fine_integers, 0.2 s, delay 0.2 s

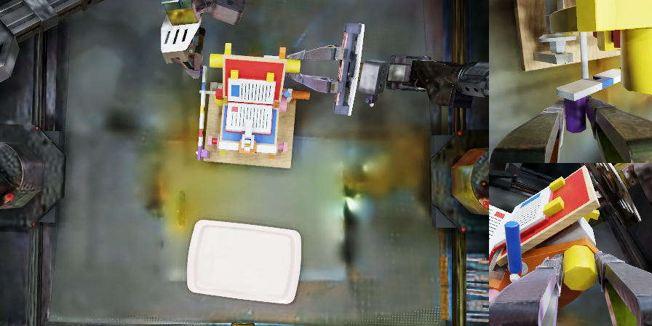R 193 -79 151, 6 100 -2, 92 -5 39, 23. L 201 94 93, -56 -23 -79, -82 8 56, 13. Camera -6 -4 846, 4 1 -100, 1 -100 -1
19272,-7912,15109,-10593,-14970,-15256,2298,20078,9390,9336,17722,-17915,-3265,1345

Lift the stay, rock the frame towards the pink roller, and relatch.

19050,-7883,15316,-10637,-14849,-15239,0,20073,9394,9350,17724,-17922,-3260,0
